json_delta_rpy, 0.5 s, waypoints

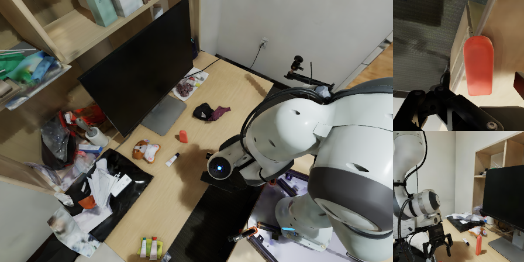R 363 -52 49, 9 -42 -90, 97 23 -1, 79. Camera 291 279 921, 26 -39 -88, -83 -56 0

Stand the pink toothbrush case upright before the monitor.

{"arm": {"position": {"x": -2.7, "y": 2.5, "z": -32.4}, "rotation": {"roll": 0.4, "pitch": 0.3, "yaw": -0.5}}}
